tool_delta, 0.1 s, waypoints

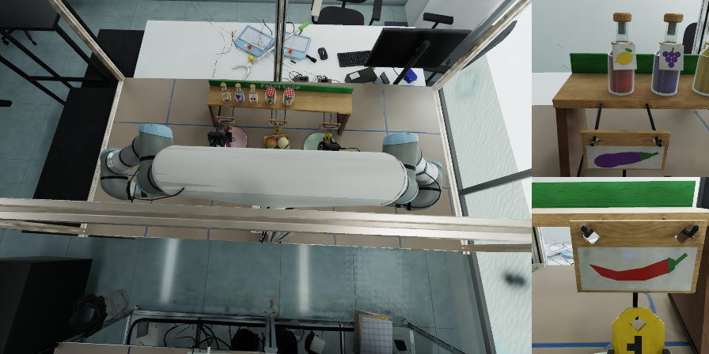R 390 1418 682, 6 36 93, 100 0 -7, 43. L -273 1293 690, 6 39 92, 100 -1 -6, 62. Camera 1540, -1 96 29, 100 1 0

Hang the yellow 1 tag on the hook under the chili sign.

R502499504500501500490 L500500500500500500501
